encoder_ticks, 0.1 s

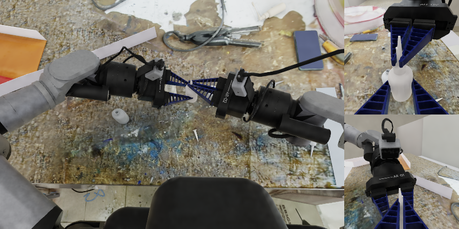R joints -60 -85 59 -127 -28 -14 -35, 383 -5 194, 34 94 -2, 94 -34 -2, 7. L joints -101 74 -101 -97 10 -46 14, 382 -2 143, -5 -96 -29, -100 5 1, 34. Camera 150 4 725, 27 7 -96, 2 -100 -7
1369,1081,2714,603,1727,1891,1655,7,903,2889,903,940,2161,1524,2210,34

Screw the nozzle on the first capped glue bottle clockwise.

1422,1100,2654,582,1702,1951,1619,0,908,2942,912,835,2195,1676,2211,0
